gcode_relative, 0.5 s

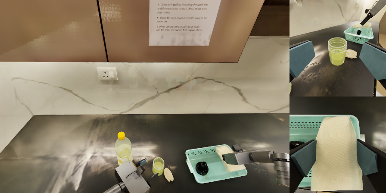R 453 -451 100, 49 7 -87, 15 -99 1, 62. L 388 -21 109, 60 -75 -25, -78 -62 -1, 81. Base. Camera 69 1 794, 79 0 -61, 0 -100 0

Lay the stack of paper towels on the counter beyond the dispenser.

T1 G91 G1 X-3.0 Y1.3 Z25.7 A0.2 B0.4 C0.0 S54.5
T2 G91 G1 X0.0 Y0.0 Z0.0 A0.0 B0.0 C0.0 S80.1
